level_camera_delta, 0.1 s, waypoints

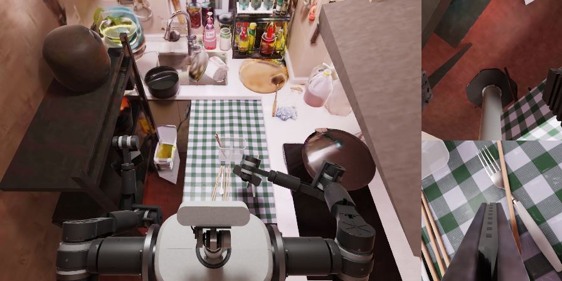R 194 1262 618, 17 87 47, 85 10 -51, 0. L -420 1212 613, 0 100 1, 76 -1 65, 80. Camera 1359, -1 83 56, 100 1 0

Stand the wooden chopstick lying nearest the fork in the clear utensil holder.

R510520487511488484500
